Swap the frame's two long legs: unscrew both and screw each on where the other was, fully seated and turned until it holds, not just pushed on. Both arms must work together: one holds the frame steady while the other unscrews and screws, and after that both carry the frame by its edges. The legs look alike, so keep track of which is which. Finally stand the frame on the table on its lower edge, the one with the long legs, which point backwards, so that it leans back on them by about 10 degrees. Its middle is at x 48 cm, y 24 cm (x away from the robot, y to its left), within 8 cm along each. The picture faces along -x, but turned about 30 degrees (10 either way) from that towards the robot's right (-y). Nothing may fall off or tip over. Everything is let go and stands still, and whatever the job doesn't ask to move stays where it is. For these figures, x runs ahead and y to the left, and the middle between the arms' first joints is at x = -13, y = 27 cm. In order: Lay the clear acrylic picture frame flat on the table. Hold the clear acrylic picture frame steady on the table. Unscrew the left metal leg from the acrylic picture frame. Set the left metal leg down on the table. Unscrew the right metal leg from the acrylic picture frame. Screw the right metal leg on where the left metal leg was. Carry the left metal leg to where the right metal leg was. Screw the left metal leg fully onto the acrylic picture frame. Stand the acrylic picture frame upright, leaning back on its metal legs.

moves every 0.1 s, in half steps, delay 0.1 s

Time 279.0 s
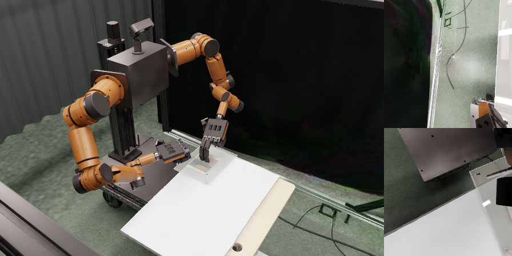C534 R482817637512595528402507520000e397765542 L532829685516591539525534410151e543783787

R498504504
R497504502
R498504501
R499502503
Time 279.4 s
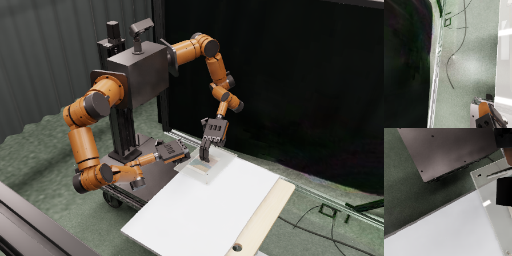C534 R482818637512595528402507520000e397765542 L532829685516591539525534410151e543783787

R498502504503500501500
R498504504
R499504503
R498502504
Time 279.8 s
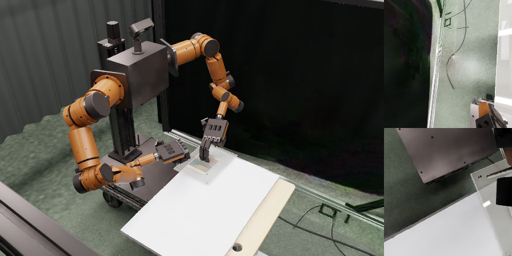C534 R481819638512595529402506520000e397766543 L532829685516591539525534410151e543783787

R497504502
R497504502
hold
hold
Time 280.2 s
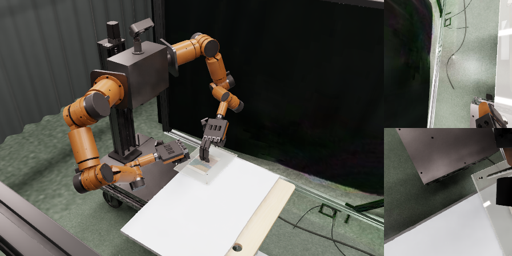C534 R481819639512595529402506520000e397766544 L532829685516591539525534410151e543783787

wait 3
R501504502
R501506502
R501504502
R501504502
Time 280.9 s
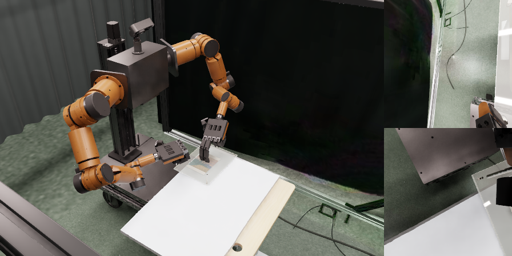C534 R481820639512595529402506520000e397766544 L532829685516591539525534410151e543783787

R501504502
R500504500
R500504500
R501504502
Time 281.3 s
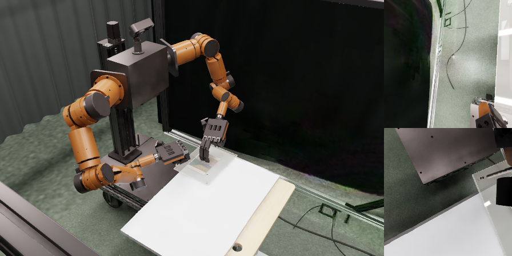C534 R481821639512595529402506520000e397767545 L532829685516591539525534410151e543783787

R501504502
R501504502
R498504501
R498504501
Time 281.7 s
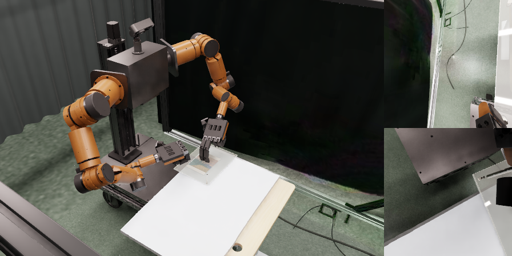C534 R481822639512595529402506520000e398767545 L532829685516591539525534410151e543783787

R500506500
R500504500
hold
hold
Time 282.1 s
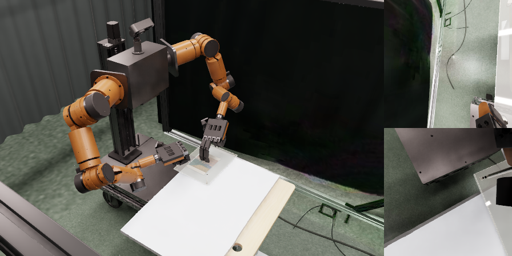C534 R481823639512595529402506520000e398767545 L532829685516591539525534410151e543783787

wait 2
R500502500
R500504500
R500504500
R500504500
R500504500
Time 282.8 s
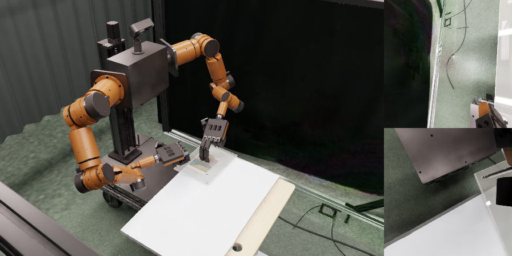C534 R481823639512595529402506520000e398767546 L532829685516591539525534410151e543783787

R500504500
R500504500
R500504500
R500504500
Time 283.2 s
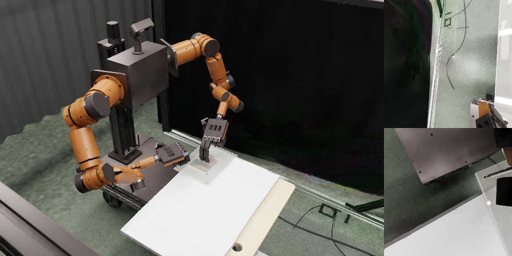C534 R481824639512595529402506520000e398768546 L532829685516591539525534410151e543783787

hold
R500504500
R499504498
R499504498
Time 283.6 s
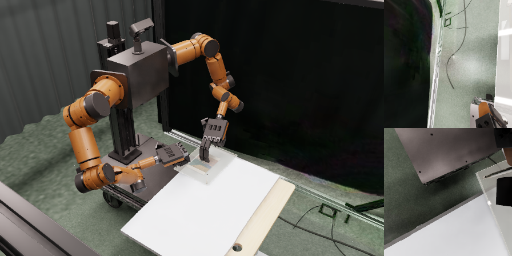C534 R481825639512595529402506520000e398768546 L532829685516591539525534410151e543783787

R500500500
R500500500
hold
hold
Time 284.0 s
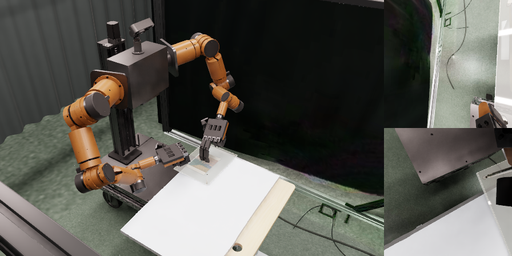C534 R481825639512595529402506520000e398768546 L532829685516591539525534410151e543783787

hold
hold
R500502500
R500504500
R500504500
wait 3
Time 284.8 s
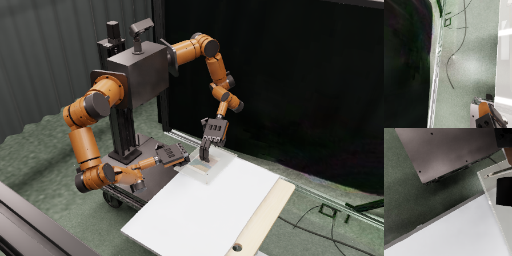C534 R481826639512595529402506520000e398768547 L532829685516591539525534410151e543783787

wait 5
R500502500
hold
R500504500
R500504500
hold
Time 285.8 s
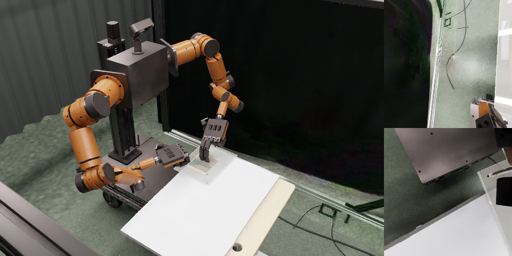C534 R481826639512595529402506520000e398768547 L532829685516591539525534410151e543783787

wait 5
R500502500
R500504500
hold
R500504500
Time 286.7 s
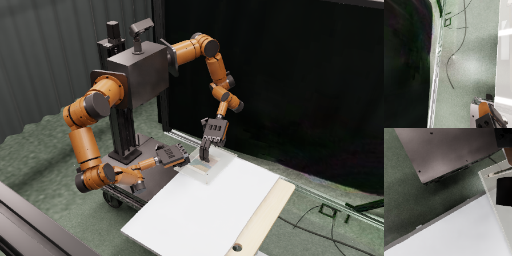C534 R481826639512595529402506520000e398768547 L532829685516591539525534410151e543783787

R500500500
R500500500
hold
hold
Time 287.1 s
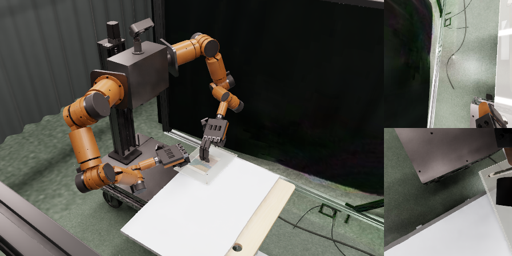C534 R481827639512595529402506520000e398769547 L532829685516591539525534410151e543783787

hold
R498500501498500494500
R497500502497500488500
R497500502498500494500
R500500500
R502500499
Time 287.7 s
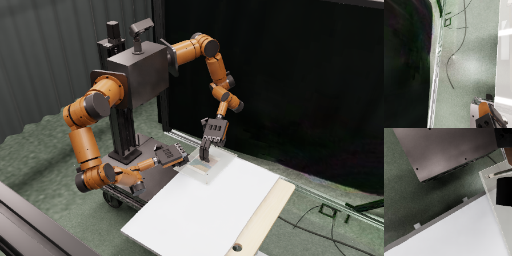C534 R481827640517595528403511520000e398769548 L532829685516591539525534410151e543783787

hold
R499502498
R499504498
R500504500
R500504500
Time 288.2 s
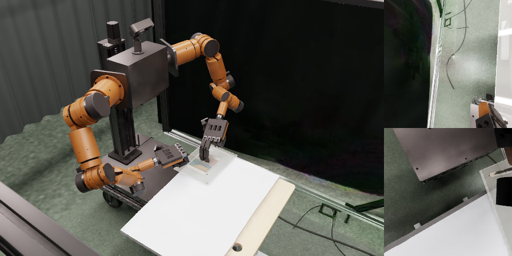C534 R481827639517595528403511520000e398769548 L532829685516591539525534410151e543783787

hold
R500504500
hold
R500502500
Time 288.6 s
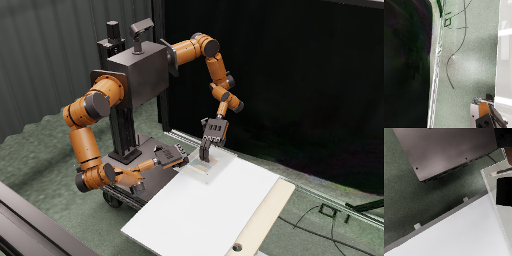C534 R481828639517595528403511520000e398770549 L532829685516591539525534410151e543783787

R500504500
R500504500
R500504500
hold
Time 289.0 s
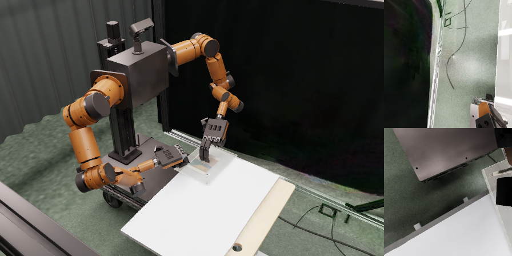C534 R481829639517595528403511520000e398770549 L532829685516591539525534410151e543783787

hold
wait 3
R500500500499500498520
R500500500499500498520
R498502501500500500510
